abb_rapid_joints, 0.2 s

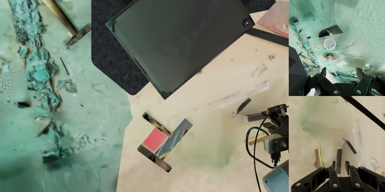R joints 34 -76 119 -133 -90 21, 382 -643 51, 0 -1 -100, 97 23 0, 33. L joints 71 -126 112 -103 -82 -16, 373 361 414, 47 0 -88, 1 100 0, 88. Camera 672 -80 974, -23 -20 -95, 5 -98 19
T_ROB_R: MoveAbsJ [33.6,-75.9,118.6,-133.0,-90.3,20.6], vmax, fine, tool0;
T_ROB_R: g_MoveTo 32.6;
T_ROB_L: MoveAbsJ [71.5,-126.3,112.4,-102.7,-81.6,-15.8], vmax, fine, tool0;
T_ROB_L: g_MoveTo 87.6;

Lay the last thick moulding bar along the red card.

T_ROB_R: MoveAbsJ [33.0,-75.7,118.8,-133.3,-90.3,23.6], vmax, fine, tool0;
T_ROB_R: g_MoveTo 33.1;
